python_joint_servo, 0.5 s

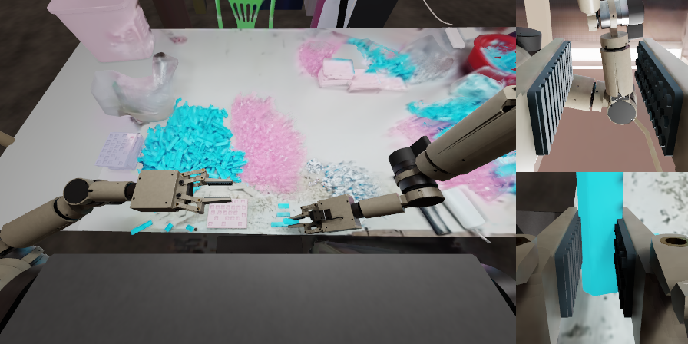R joints 20 95 95 106 -79 -42 -10, 253 -104 80, -5 70 -71, 100 5 -1, 13. L joints 45 58 -30 -108 58 -30 76, 290 74 279, 0 -100 -1, 100 0 0, 30. Base. Head 0 66. Camera 173 2 639, 41 1 -91, 0 -100 -1
right.servo_j([0.351, 1.663, 1.651, 1.851, -1.386, -0.726, -0.178])
right.gripper.move(0.013)
left.servo_j([0.792, 1.015, -0.520, -1.885, 1.009, -0.525, 1.330])
left.gripper.move(0.030)
base.move(0.000, 0.000, 0.000)
head.move(0.000, 1.151)

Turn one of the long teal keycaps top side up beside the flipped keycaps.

right.servo_j([0.478, 1.704, 1.552, 1.951, -1.306, -0.573, -0.180])
right.gripper.move(0.011)
left.gripper.move(0.031)
